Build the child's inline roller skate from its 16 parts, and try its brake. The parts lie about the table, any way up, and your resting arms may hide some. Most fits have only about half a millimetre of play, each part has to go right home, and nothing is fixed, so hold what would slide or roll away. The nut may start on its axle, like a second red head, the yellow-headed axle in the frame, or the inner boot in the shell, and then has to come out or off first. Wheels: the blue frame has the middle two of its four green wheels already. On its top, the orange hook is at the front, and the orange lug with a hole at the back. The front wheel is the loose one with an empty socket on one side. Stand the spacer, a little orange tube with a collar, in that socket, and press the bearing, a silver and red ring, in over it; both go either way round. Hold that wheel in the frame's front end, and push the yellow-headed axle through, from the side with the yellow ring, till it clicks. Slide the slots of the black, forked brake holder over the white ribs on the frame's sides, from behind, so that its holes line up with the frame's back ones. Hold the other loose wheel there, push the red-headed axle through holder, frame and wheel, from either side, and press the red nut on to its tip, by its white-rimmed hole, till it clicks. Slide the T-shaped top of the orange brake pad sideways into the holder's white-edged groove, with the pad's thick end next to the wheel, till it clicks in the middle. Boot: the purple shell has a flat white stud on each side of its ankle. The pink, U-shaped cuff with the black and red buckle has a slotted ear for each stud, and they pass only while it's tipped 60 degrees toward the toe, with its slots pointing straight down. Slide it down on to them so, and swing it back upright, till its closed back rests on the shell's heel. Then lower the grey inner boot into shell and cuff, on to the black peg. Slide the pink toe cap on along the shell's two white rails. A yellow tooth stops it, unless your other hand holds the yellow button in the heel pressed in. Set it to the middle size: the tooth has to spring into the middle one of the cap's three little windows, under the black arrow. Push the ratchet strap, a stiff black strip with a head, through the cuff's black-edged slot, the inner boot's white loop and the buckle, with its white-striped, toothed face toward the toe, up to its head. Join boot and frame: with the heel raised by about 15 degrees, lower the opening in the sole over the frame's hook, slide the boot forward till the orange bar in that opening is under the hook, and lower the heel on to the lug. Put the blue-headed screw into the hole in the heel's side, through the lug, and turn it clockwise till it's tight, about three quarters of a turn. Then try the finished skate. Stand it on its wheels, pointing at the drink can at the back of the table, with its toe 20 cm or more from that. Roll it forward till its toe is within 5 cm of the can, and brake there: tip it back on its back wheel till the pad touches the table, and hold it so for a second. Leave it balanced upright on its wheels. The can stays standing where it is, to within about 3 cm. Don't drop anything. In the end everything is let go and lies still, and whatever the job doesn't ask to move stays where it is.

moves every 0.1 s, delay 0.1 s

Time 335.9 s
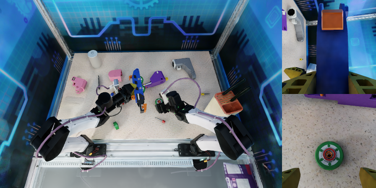C561 R531728362463572559585500552069 L495683362577498564505401491033

hold
hold
hold
hold
hold
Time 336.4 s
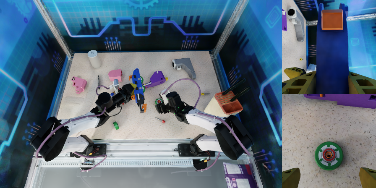C561 R532728362464571561585500552069 L495683362577498564505401491033

hold
R498509504
R495516508
R493523511
R494525510
R495517509
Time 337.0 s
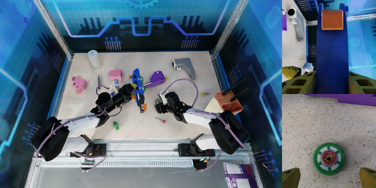C561 R530734364464572560585499552069 L495683362577498564505401491033

R494511510
R494510510
R495511509
R496510508
R496507509
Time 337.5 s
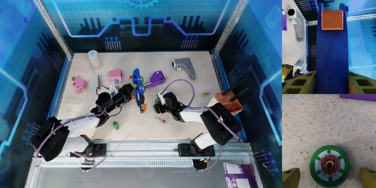C561 R529738366464571560585499552069 L495683362577498564505401491033

R495507510
R495508510
R495506510
R496502510
R496499509
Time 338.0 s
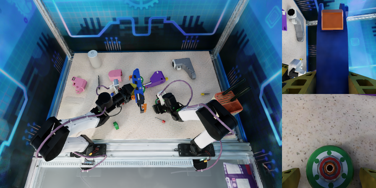C561 R528740366464572560586499552069 L495683362577498564505401491033

R496498509
R497499508
R497499508
R497499507
R497498505
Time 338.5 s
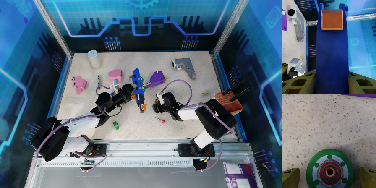C561 R528740367464571560586500552069 L495683362577498564505401491033

R498499502
hold
hold
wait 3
R500500500500500500467
R501500500500500500467
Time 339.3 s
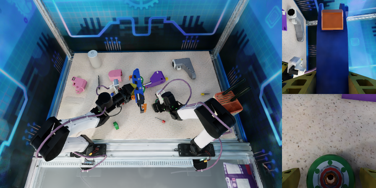C561 R527740368464571560585499552063 L495683362577498564505401491033

R501492500500500500481
R501484500500500500488
R501477500500501500488
R501471499501501501488
R502478499
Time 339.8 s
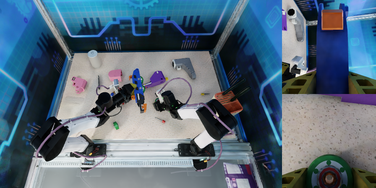C561 R527737369464571560585499552050 L495683362577498564505401491033

R503489497
R503497495
R503497496
R502496497
R501495498
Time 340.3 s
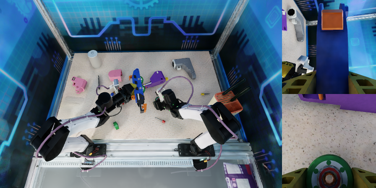C561 R527734369464571560585499552050 L495683362577498564505401491033

R501494499
R500495500
R500497500
hold
hold
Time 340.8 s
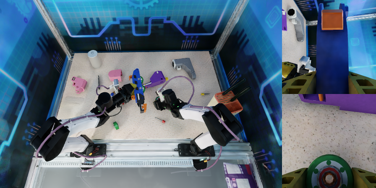C561 R527733368464571561585499552050 L495683362577498564505401491033

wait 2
L499503500500503504490
R500500501 L499506500500505508490
R495490493500496500490 L498509501500508514490
R489480486500493500490 L498508500501511518490
R483470479500489500490 L499505497503514519490
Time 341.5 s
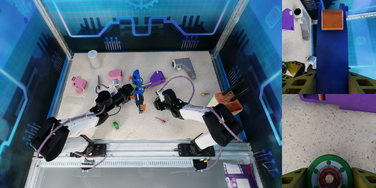C561 R527732368464571561585499552050 L493686363578506562513401493033

R479467474499486500490 L500507495504515519490
R481476472497486499490 L501510492503515517490
R483481470495486497490 L500513492502514518490
R483483468495485496490 L500512492502514518490
R482480468495484496490 L499511493503514517490
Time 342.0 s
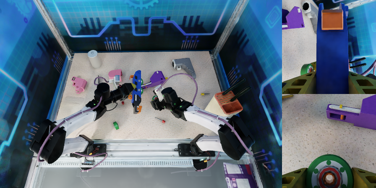C561 R519716360453568556577502563050 L493688364583522551533407486033

R481476468496484497490 L499512493504515518490
R481475468496484497490 L498516493504516520490
R486484473497487496490 L499517493503514518490
R488490479497488496490 L498521493503514519490
R489494483497490496490 L497525492503515521490
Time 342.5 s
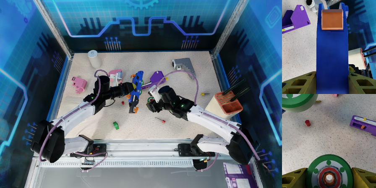C561 R513704351445569547567503574050 L492689364584534542548416473033

R486496489497491497490 L495526493504517523490
R483498495498493498490 L494525494506518524490
R487504498498494497490 L494524492507518524490
R492509497498495496490 L494525490507518524490
R495510496498496496490 L493525490507518524490
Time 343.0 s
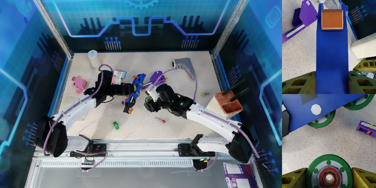C561 R509700350443569544564503577050 L491693365580549535560433457033

R495508496499496497490 L492526491508517524490
R494507496499496498490 L491525491510517524490
R495507497499496498490 L490525491510516523490
R495506498499497498490 L492523491511516523490
R497504498 L493521492512517522490
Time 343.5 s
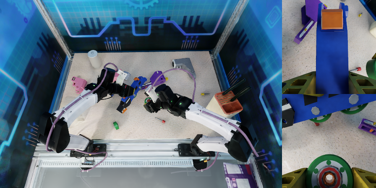C561 R509702349444571542563503578050 L488698366571563532566458437033

R498501499 L493520492513517521490
L492519493513516521490
L492518493514516520490
L492517493515516520490
L492516494516516519490
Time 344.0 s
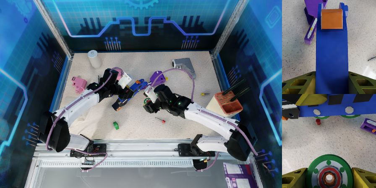C561 R508703349443571541561503579050 L487701366562570535559488421033

L491516493516516518490
L491516493517516517490
L490516493518516516490
L491511493521516514490
L492505495523516512490
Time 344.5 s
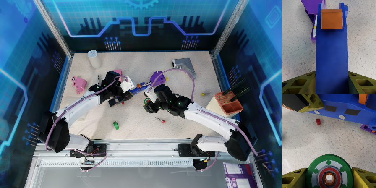C561 R508703349443571541561503579050 L484705366554574541544516412033

L494502497524517510490
L495501498525517510490
L495501499525517509490
L495500499526516508490
L496498500526516507490
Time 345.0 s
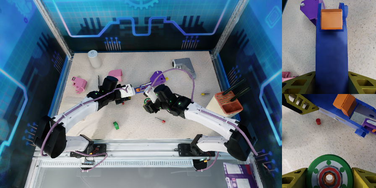C561 R508703349444571541561503579050 L482707366555568550524544413033

L496496501527517505490
L496495502527517504490
L496494502527517503490
L498492500527518501490
L500490498528519500490
